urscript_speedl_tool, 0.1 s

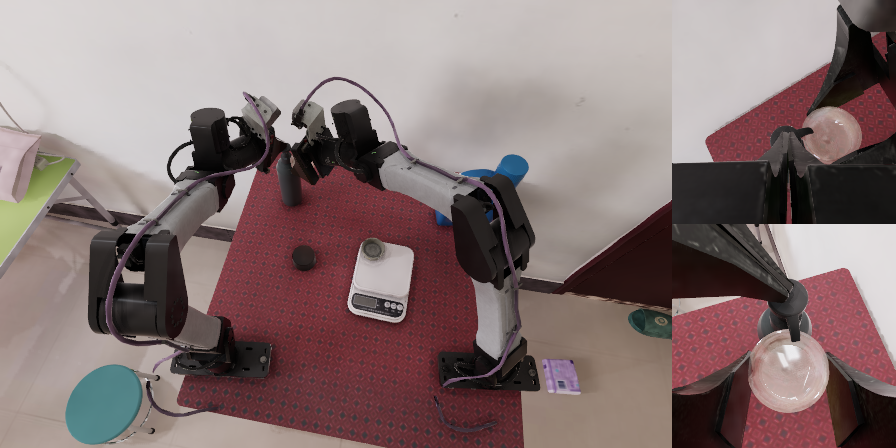R -78 690 558, -80 43 42, 47 1 88, 55. L -118 642 567, 64 26 72, 73 9 -68, 0. Camera 864, 0 87 49, 100 0 0

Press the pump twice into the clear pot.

speedl(in_tool([0.000, 0.000, 0.000, 0.00, 0.00, 0.00]), a=5) # right
rq_move(138) # right
speedl(in_tool([0.132, -0.013, -0.021, -0.01, -0.07, -0.06]), a=5) # left
rq_move(255) # left
